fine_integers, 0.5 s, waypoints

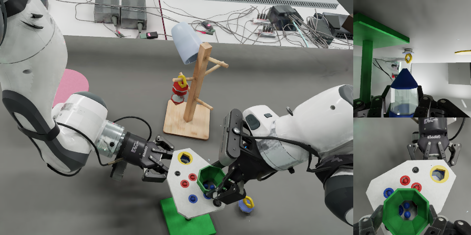R 179 -13 203, 13 40 -91, 94 -33 -1, 68. L 266 39 114, -32 -92 -24, 95 -33 -3, 40. Camera -116 197 787, 63 -19 -75, -13 -98 14
17928,-1282,20262,-23186,-16358,-5093,6791,26561,3889,11421,16495,12062,-13173,4044

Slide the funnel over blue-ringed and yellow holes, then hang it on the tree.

18438,-842,20260,-23142,-16434,-5109,2798,26564,3895,11411,16491,12065,-13172,84
